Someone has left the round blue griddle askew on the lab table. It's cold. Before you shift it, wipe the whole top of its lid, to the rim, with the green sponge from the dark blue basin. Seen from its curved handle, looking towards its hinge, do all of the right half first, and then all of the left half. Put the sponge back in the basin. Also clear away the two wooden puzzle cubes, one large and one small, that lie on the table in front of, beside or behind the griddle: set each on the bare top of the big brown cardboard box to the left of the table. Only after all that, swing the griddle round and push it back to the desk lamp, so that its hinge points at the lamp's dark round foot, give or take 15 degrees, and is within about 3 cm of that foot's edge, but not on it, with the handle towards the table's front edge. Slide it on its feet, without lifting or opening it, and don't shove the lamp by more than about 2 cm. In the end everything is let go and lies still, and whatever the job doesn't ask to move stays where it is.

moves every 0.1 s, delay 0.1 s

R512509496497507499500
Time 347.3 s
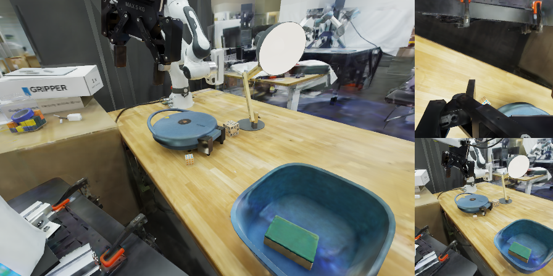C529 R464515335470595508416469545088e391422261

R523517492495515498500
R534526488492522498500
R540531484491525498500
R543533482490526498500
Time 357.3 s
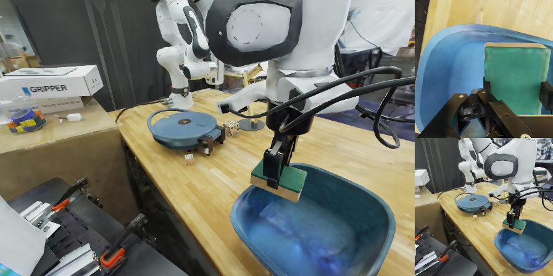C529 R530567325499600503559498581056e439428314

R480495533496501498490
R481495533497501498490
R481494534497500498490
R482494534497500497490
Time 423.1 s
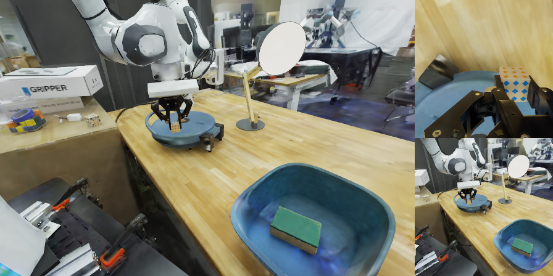C529 R462568397496599510403499475030e423423319

R462498533501495500490
R464497533501495500490
R465497535501495499490
R466497537502495499490
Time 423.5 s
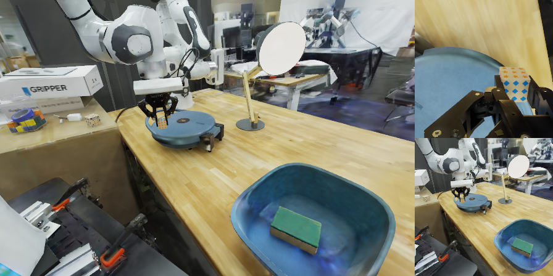C529 R449567404495599510404498471030e419423320

R466497538501495499490
R466498539501494499490
R466499540501494499490
R466501541501494499490
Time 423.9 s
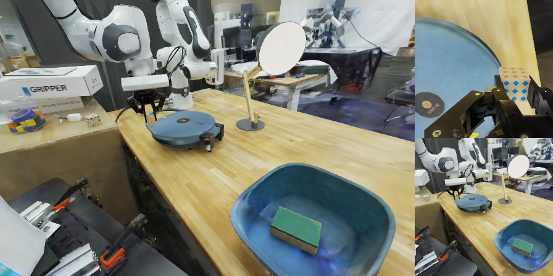C529 R437565412494599511406498467030e416423322

R466504542501494499490
R466506543501494499490
R466507543500494500490
R465508544500494500490
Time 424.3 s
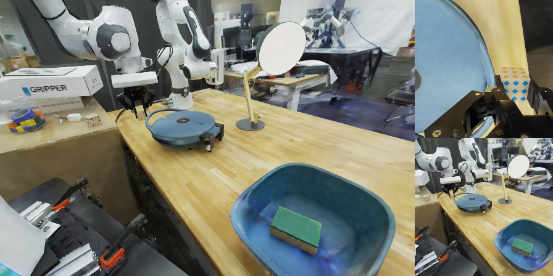C529 R425564419494599511407498462030e414424325

R465508544500494500490
R465509545501494499490
R465510545501494499490
R464511545501494499490
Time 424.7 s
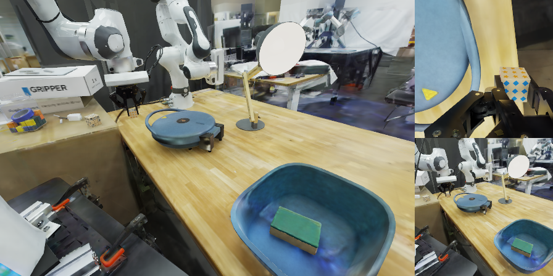C529 R414564428492599511409498458030e413426330

R464512545501494499490
R464513546501494499490
R465514546501495499490
R465515546501495499490
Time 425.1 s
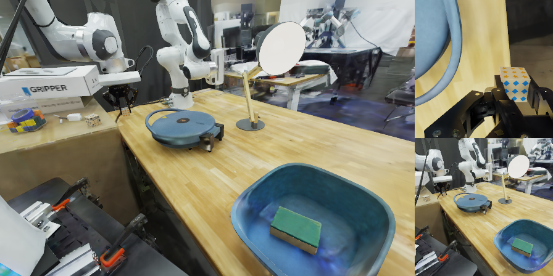C529 R402565436492599511412498453030e411430336

R465516546501494499490
R466517546501494499490
R466518546501494499490
R466519547501495499490
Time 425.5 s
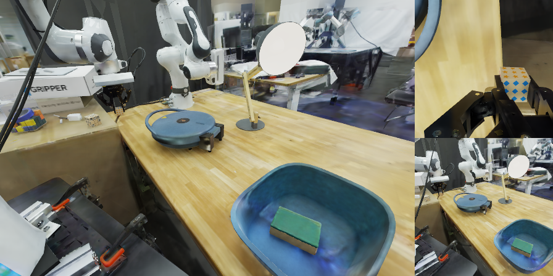C529 R391567445490599512414497449030e409435343

R466520547501495498490
R465521547501495498490
R465521547501494498490
R466522547501494498490
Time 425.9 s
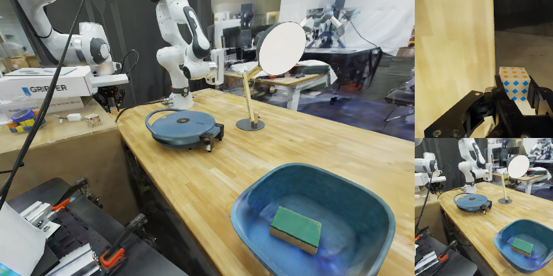C529 R380569454488599511417496445030e407441350

R467522547502495497490
R467523547502495497490
R466523547502495497490
R465523547502495497490
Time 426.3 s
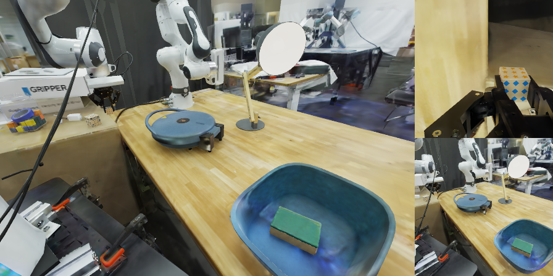C529 R369572463487599511419496441030e403449356

R466524547502495497490
R466525547502495497490
R467528546502495497490
R467531546503495496490
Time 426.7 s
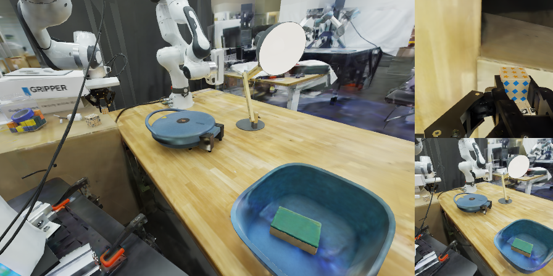C529 R358574472486598511422495437030e398459362

R471538543503495496490
R475543539503495496490
R483540532503496496490
R491540526503497496490
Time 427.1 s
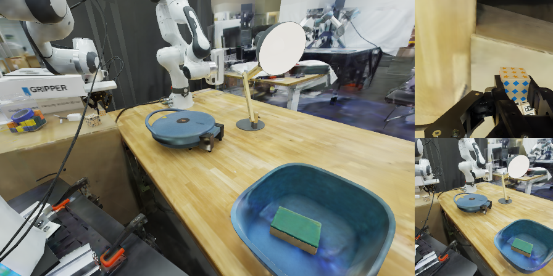C529 R349580480485598510424495435030e393471368

R497537520503497496490
R500534516503497496490
R500530514503497496490
R499524512503496495490
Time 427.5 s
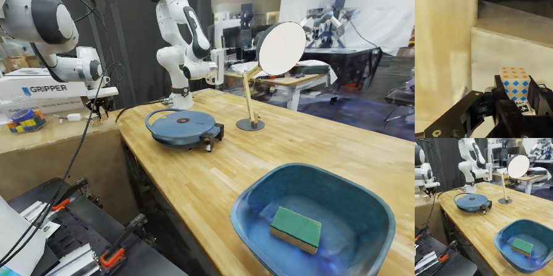C529 R347588483484598511424495436030e391481370

R499522510503496495490
R498521509503496495490
R499522508502496495490
R499523508502496495490
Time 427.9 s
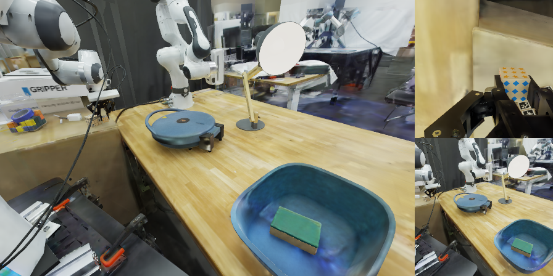C529 R347591484485598511423495436030e390484370

R500524508503496495490
R499523508503496496490
R499521508503496496490
R499517508503496496490
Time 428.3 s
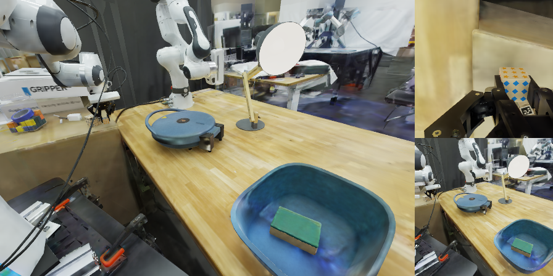C529 R347594484485598510423495436030e390487371

R499515508503495496490
R499514508503495495490
R499514507503495495490
R498512506503496496490
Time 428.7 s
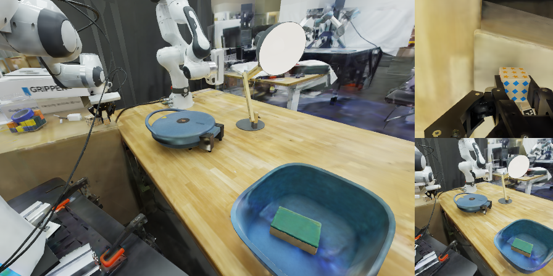C529 R347596485486599510424496435030e389488371

R498507507503498498490
R500501507
R501500505
R502501503
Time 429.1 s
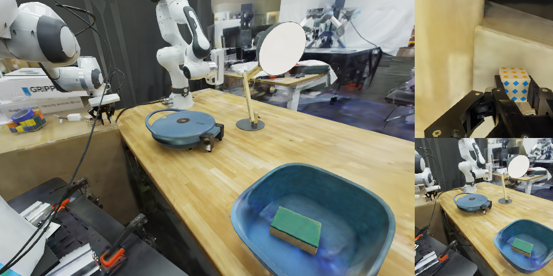C529 R346597486488599512426499433030e387491371

R502500502
R502500501
R502500500
hold
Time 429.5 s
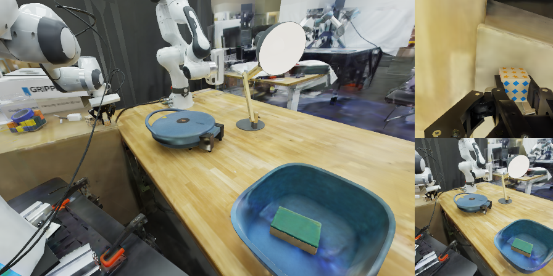C529 R346597486488598513426500433030e387492371

R502500499
R502500498
R502500498
R501500498
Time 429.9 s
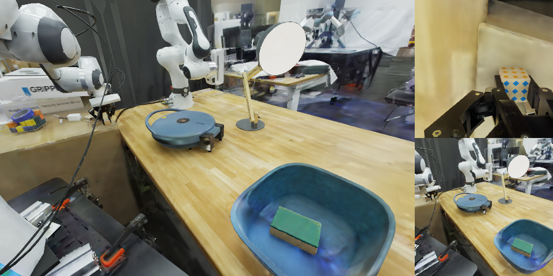C529 R347597487488598513426500433030e387492371

R501500497
R500500497
R500500497
R500500497
R500500497
R500500497499500500519
R500500497499500500519
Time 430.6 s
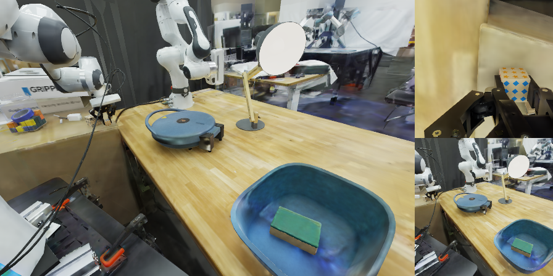C529 R347598487488598514426500433030e388492371

R500500497499500500519
R499498498499500500511
R498494501
R496492503
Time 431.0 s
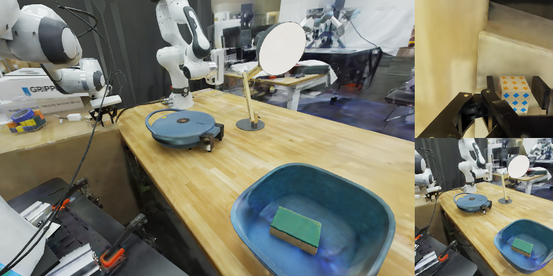C529 R348599486488599512425499433048e388492371

R497493502
R498495502
R499498501
hold
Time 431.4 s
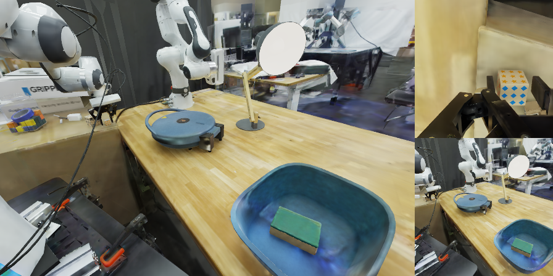C529 R347597486488598513426499433048e388491371

hold
R501487499
R503472498
R506459494
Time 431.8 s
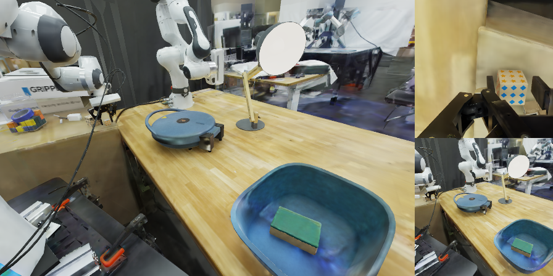C529 R347596486488598513426499433048e388490371

R509451489
R519455479498503500500
R527462472497506500500
R536474465496509500493
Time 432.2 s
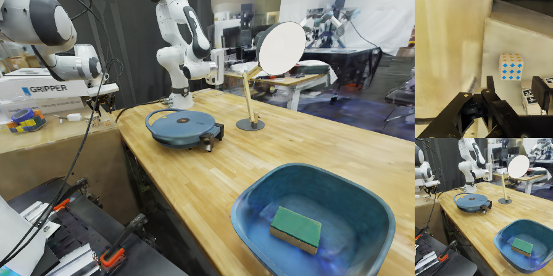C529 R349583487489598514426501433048e390480369

R540483462497512501493
R541489461498513501490
R542492461498514502500
R542491461498514502493
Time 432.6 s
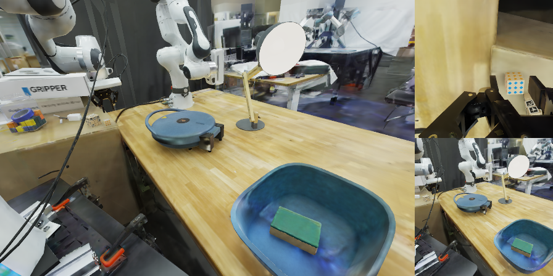C529 R360577479491599512421500439040e396466366

R542490462498515502500
R542488463499515502493
R542487463499516502500
R542487464499516502493
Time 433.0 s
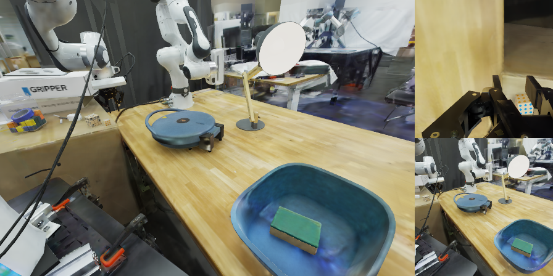C529 R373575471493599511415500447033e401455361

R542487464500516502500
R541487465500516502493
R541487465500516502500
R541488465500516502493
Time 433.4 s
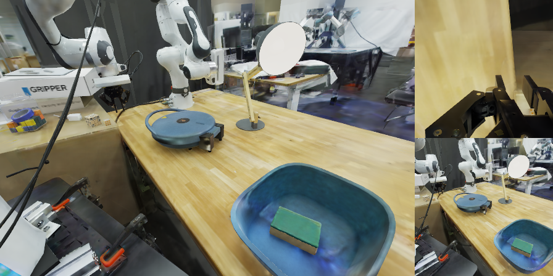C529 R385572462495599510410500456026e404447355

R542488466500516502500
R542489466501516502494
R542489467501517502500
R542490467501517502495
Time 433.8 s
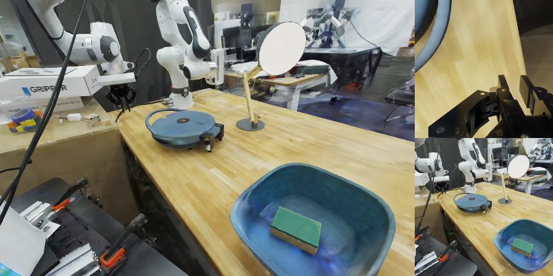C529 R399569453497600509405500468019e407440348

R541490468501517502500
R541491469502516502495
R541491469502516502500
R542492469502517502495
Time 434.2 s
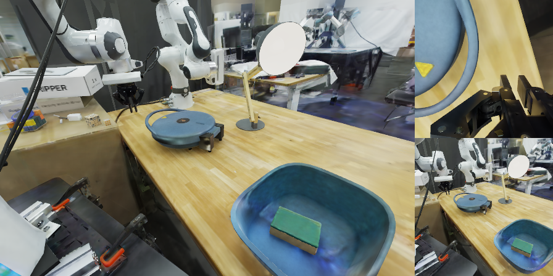C529 R410568445498600508403500477015e410435344

R542492469502517501500
R542493470502517501500
R542493470502517501500
R542494470502517502500
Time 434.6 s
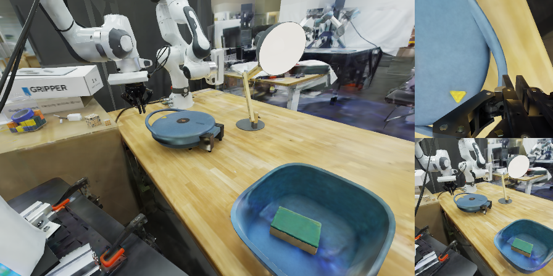C529 R422567437500600507401501488011e412432339

R542495471503517502500
R542496471503517502495
R542497471503516501495
R542497472503516501494
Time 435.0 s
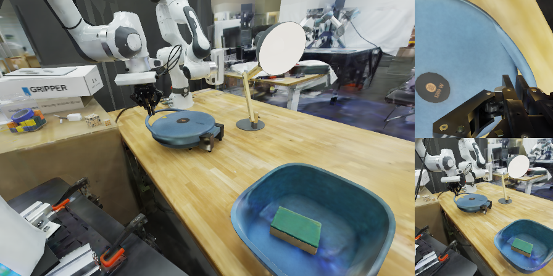C529 R435567429502600507400502500009e414429335

R542498472503517501500
R542498473503517501500
R542498473503517501500
R542499473504517500495
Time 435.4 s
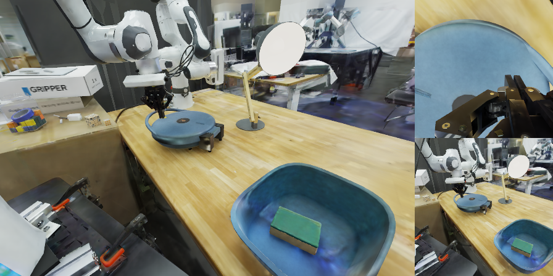C529 R448568421503600506401502511005e417428332

R542499473504517500495
R542499473504517500495
R542499473504517501500
R543498473504517500500
